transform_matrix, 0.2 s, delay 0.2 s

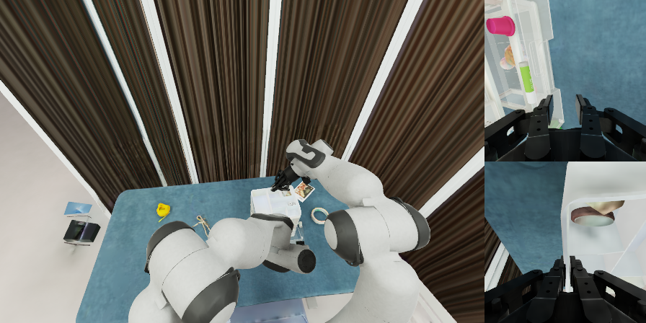R 592 -79 241, -6 62 -78, -99 -13 -2, 5. L 333 -61 111, 46 19 -87, -88 -3 -47, 29. Camera -70 67 1103, 70 1 -71, -1 -100 -2
right matrix: 0.109 -0.992 -0.065 0.592 -0.775 -0.126 0.620 -0.079 -0.623 -0.017 -0.782 0.241; gripper: 0.005
left matrix: 0.116 -0.882 0.457 0.333 -0.982 -0.033 0.186 -0.061 -0.149 -0.471 -0.870 0.111; gripper: 0.029

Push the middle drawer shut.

right matrix: 0.102 -0.992 -0.077 0.587 -0.781 -0.128 0.611 -0.079 -0.616 -0.002 -0.788 0.233; gripper: 0.000
left matrix: 0.134 -0.817 0.561 0.386 -0.981 -0.029 0.193 -0.066 -0.142 -0.577 -0.805 0.107
